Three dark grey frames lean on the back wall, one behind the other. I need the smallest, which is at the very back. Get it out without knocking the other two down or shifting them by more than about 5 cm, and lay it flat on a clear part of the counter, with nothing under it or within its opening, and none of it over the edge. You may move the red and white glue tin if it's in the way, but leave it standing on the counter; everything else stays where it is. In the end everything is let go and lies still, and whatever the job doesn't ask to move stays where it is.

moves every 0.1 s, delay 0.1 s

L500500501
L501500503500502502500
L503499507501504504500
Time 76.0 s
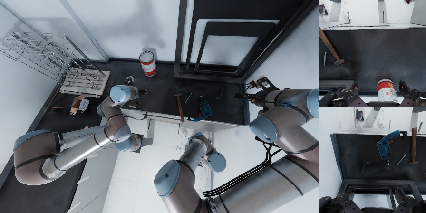C571 R604639308505588547401497516088 L452664334509587548401501517087

L505499512502506506500
L508497517502509509500
L510497523503511512500
L512497528503514515500
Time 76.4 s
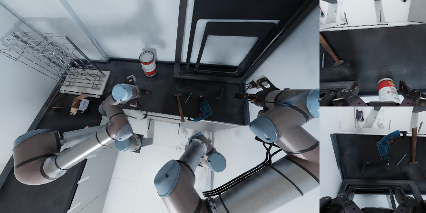C571 R604639308505588547401497516088 L454664337507587548403495523087

L513498534503517518500
L515500539503519520500
L516502544503521523500
L518504548502523525500
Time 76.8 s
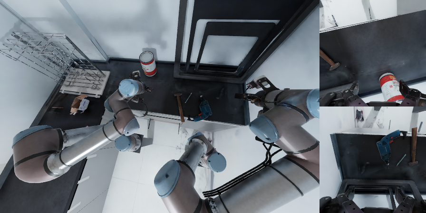C571 R604639308505588547401497516088 L457664345500587550409480536087

L519507552502525527500
L520511556501526529500
L520514559500527530500
L519519562499528532500
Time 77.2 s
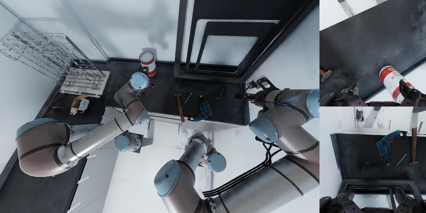C571 R604639308505588547401497516088 L462666358491585552425460553087

L519523565497529533500
L517528567496530535500
L516533568494530536500
L514538569493530536500
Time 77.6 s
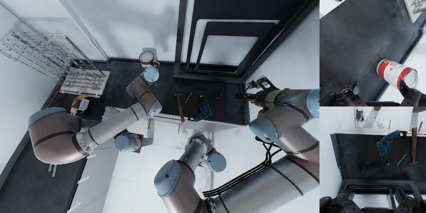C571 R604639308505588547401497516088 L466671373481582553454444569087

L512542569491530536500
L510546568490529536500
L507550567488529536500
L504554565487528536500
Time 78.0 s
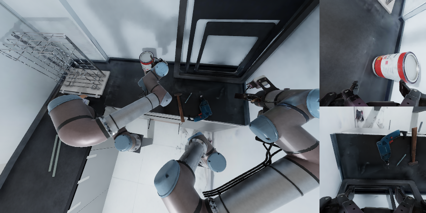C571 R604639308505588547401497516088 L469682390469579554491441580087

L501557563487527535500
L499559560486526534500
L496560556485525533500
L494560552485523532500
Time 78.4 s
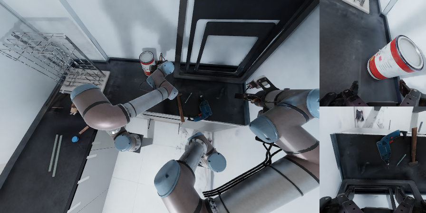C571 R604639308505588547401497516088 L470695404459574553525453585087

L492559548485522530500
L491558543485520528500
L490555539485518526500
L489552534486516524500
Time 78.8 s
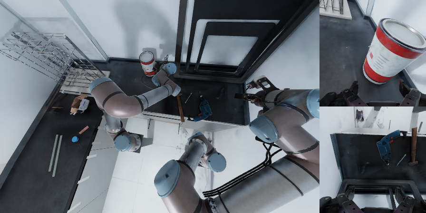C571 R604639308505588547401497516088 L468709416451569552550473582087

L489548530487514521500
L489542525489513518500
L490536521490511515500
L492529516492508512500
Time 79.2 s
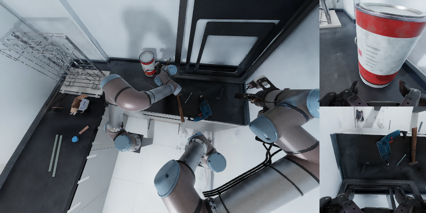C571 R604639308505588547401497516088 L465720422445566551563491578087

L494521512494506509500
L496513508497503506500
L498507505498502503500
L499504503
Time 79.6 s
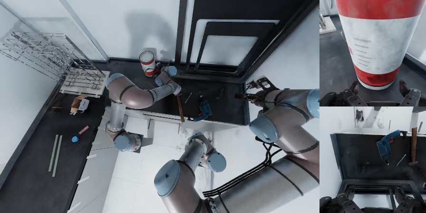C571 R604639308505588547401497516088 L464725425443564551566499575087

L499502502
hold
hold
hold
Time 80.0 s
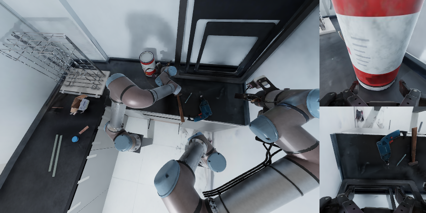C571 R604639308505588547401497516088 L464725425443564551567500574087

hold
R499502506501502503500 L497501503
R498504511503504505500 L493500507
R497507517504506508500 L490500509
R496509520505507509500 L488500511
R496509520505507509500 L488500511
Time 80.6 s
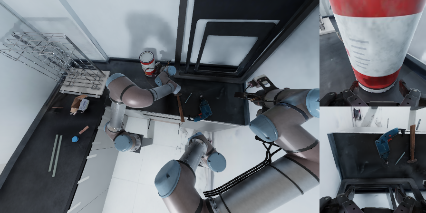C571 R603640310503587549402492520088 L462726427443564551567500574087

R496509521505506508500 L486500510
R496509521504506508500 L484500508500499500500
R496509522504505507500 L481500507
R496510523504505507500 L479500506500498500500
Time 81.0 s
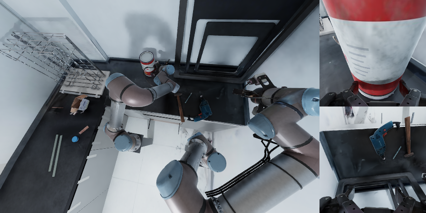C571 R603642315500585552404485524088 L459726429443565551567500575087

R496510523504505507500 L478500506
R496510523504505507500 L477501505500497501500
R496510523504505507500 L477501505
R496509521503505506500 L478501504
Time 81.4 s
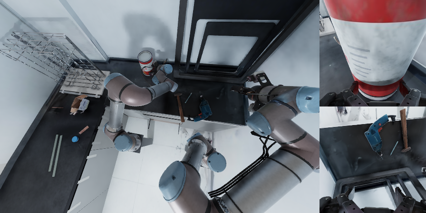C571 R602644321497584555406479528088 L454725431442564550565500576087

R496509522503505506485 L478501504500498501500
R495509522503505506485 L478501504
R495510523503505507485 L477501505500498500500
R495510523503505507490 L476500505
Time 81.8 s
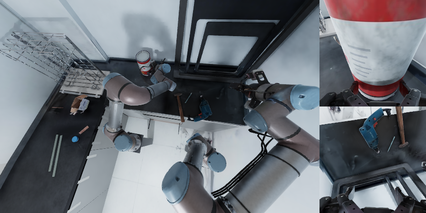C571 R601646326496582557409473531081 L449726432441564549564500577087

R496510523504504507492 L476500505500497500500
R496510523504504507500 L476500505
R496510523504505507500 L476501505
R496509521503504506500 L478501505500498500500
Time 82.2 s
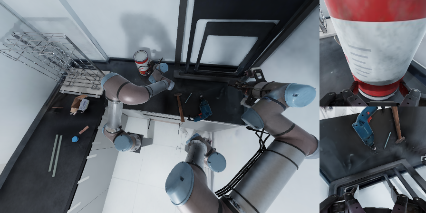C571 R600648331493580560412467533072 L443726433440564548563500578087

R496510521503505506486 L478501505500498500500
R495510522503505506485 L478501504
R495510522503505506485 L477501504500497500500
R495510523504505506490 L477501504
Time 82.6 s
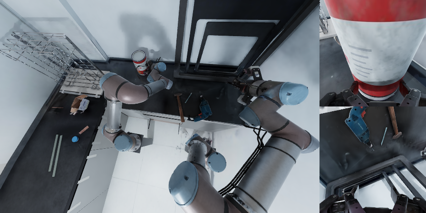C571 R599650337492578562415462536067 L438726435440564547561500579087

R495510523504505507492 L476501505
R496510523504505507500 L476500505500497501500
R496510523504505507500 L476500506
R496509521503504506500 L478500505
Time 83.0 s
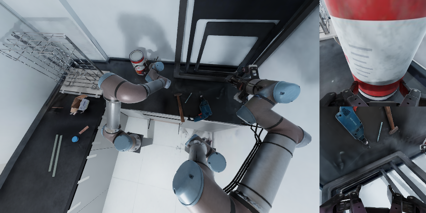C571 R598653342491575565419456538058 L433726436439564546560500580087

R496509521503504506486 L478499505500498500500
R495509522503504506486 L478499505
R495510522503504506486 L478500505500498500500
R495510523503505507490 L478500506
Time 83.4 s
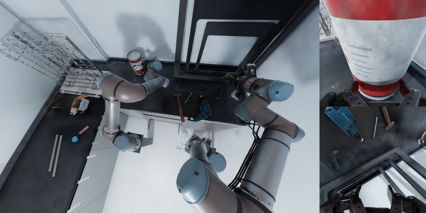C571 R597655347489573568422451540052 L427726437438564545559500581087

R495510523503505507492 L477500506500497500500
R495510523504505507500 L477500506
R495510523504505507500 L476500506
R496509521503504506500 L478500505500497500500
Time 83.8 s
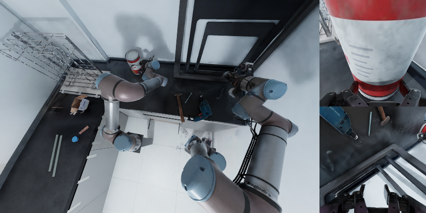C571 R596657353488570570427446542044 L422726439437564544557500582087

R496509521503504506485 L478500505
R496510521503504506485 L478500505
R496510522503505506485 L478500505500498500500
R495510523504505506490 L477500505
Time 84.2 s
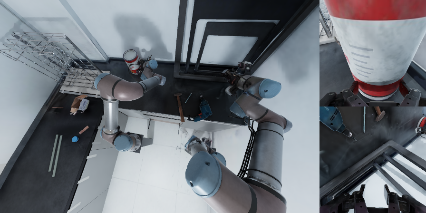C571 R595659358487568573431441543038 L417726440436564543556500583087

R495510523504505507492 L477500506500497500500
R495510523504505507500 L477500506
R495510523504505507500 L477500506
R496510521503504506500 L478500505500498501500
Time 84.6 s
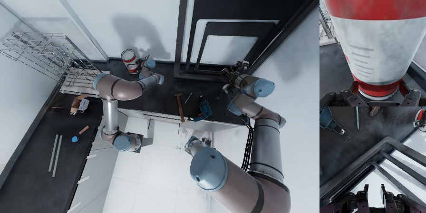C571 R595661363487564575436436543029 L412726441436564541554500584087

R496510521503504506485 L478500505500498501500
R496510521503504506485 L478500505
R496510522503505506485 L477500505500497500500
R496509523503505507490 L477499505
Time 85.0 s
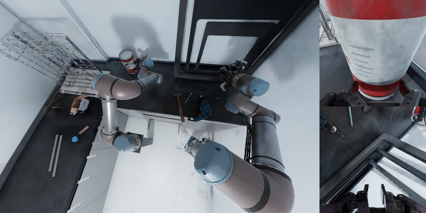C571 R594663368487562577441432544023 L407726443435564540553500585087

R496509524504505507492 L477500506
R496509524504505507500 L477500506500497500500
R496509524504505506500 L477500506
R496508522503505506500 L478500505
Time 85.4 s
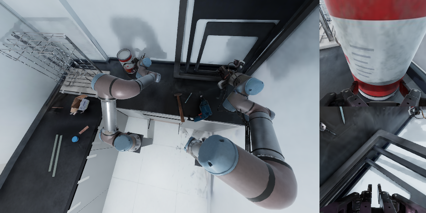C571 R593666374487559580447428544014 L401726444434564539551500586087

R496508522503505506486 L478500505
R496508522503505506485 L478500505500498500500
R496508522504505506485 L477500505
R496509523504505506490 L477500505500497500500
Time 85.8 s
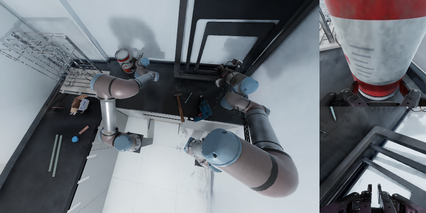C571 R592668379487556582453424544009 L396726445433564538550500587087

R496509523504505506492 L477500505
R496509523504505506500 L477500505
R496509523504505506500 L477500506500498500500
R497508522503504506500 L478500505
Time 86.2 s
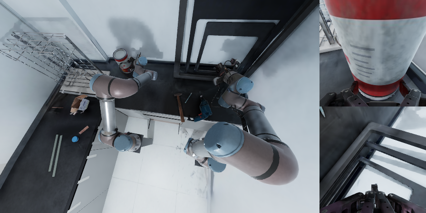C571 R591670384488552584458420544000 L391726446433564537548500588087

R497508522503504506500 L478500505
R497508522503504506500 L478500505
R496509522503505506500 L477500505
R496509523504505506500 L477500505
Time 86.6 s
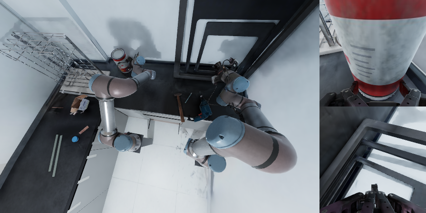C571 R590672390488550586464417543000 L385726448433564536547500588087

R496509523504505506500 L476500505
R496509524504505507500 L476500505
R496509524504505507500 L476500504
R496509522503504506500 L478500504
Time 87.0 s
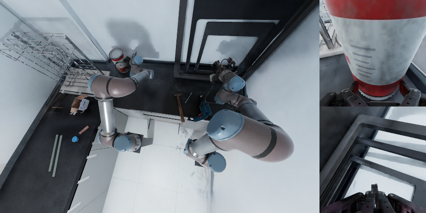C571 R589674395490546588470414542000 L380726449433564536547500588087

R496509521503504506500 L478500504
R496509521503504506500 L478500504
R496509522503505506500 L477500504
R496509523504505506500 L476500505
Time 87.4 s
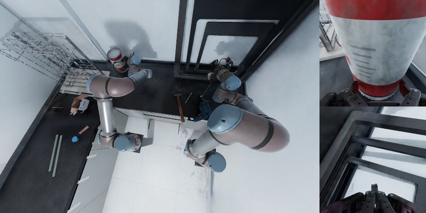C571 R588676400490544590476412540000 L375726450433564536547500588087

R496509523504505506500 L476500505
R496509524504505506500 L476500505
R496509524504505507500 L476500505
R497509522503505506500 L478500504
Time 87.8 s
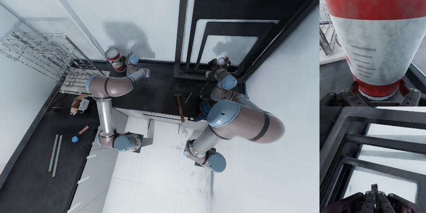C571 R587678406492540591482409538000 L369726451433564536547500588087

R497509521503505506500 L488497501
R497509521503505506500 L498494497
R496509521503505506500 L507491495
R496509522504505506500 L513488493
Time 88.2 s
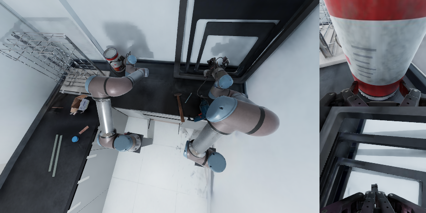C571 R587680411494537593489408537000 L366725452433564536547500588087

R496509522504504506500 L518485492
R496509523504504506500 L519485491
R496509523504504506500 L520484491
R496509522503505506500 L520485491
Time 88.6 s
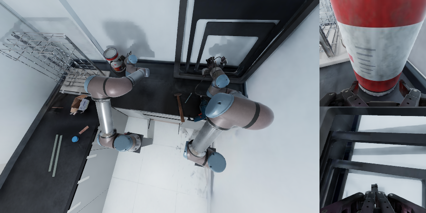C571 R586682416496534594495406534000 L370722450433564536547500588087

R497507517503504505500 L520485491502499500500
R498505512502503504500 L520485491503498499500
R499503507502502504500 L520485491505498498500
R500502504501502503500 L520484491506498497500
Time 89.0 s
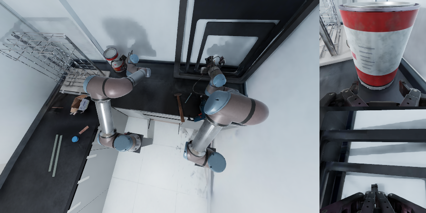C571 R585684420497532595500405532000 L375719448433564537546498589087

R500501502501502503500 L520484491507498496500
R500501501501502502500 L520484492507498496500
L520484492508498496500
R499501501501501502500 L520485492507498496500
